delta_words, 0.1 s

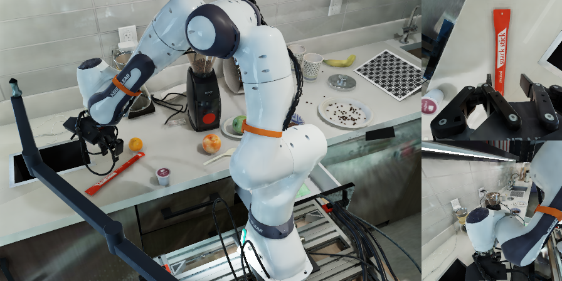R -338 875 986, 0 100 0, -79 0 61, 51. Camera 966, 0 64 77, 100 0 0

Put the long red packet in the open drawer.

R right 8 down 48 away 9 tipaway 0 open 1
